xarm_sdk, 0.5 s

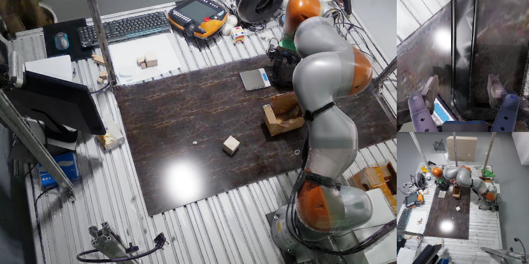R 732 -249 56, 11 -8 -99, -59 -81 0, 65. Camera -88 536 1349, 40 -20 -89, -32 -94 7
arm.set_servo_cartesian([732.4, -248.5, 56.1, -179.9, -8.1, -36.3])
arm.set_gripper_position(699)

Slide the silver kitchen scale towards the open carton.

arm.set_servo_cartesian([763.6, -154.6, 48.1, -180.0, -7.2, -11.8])
arm.set_gripper_position(693)
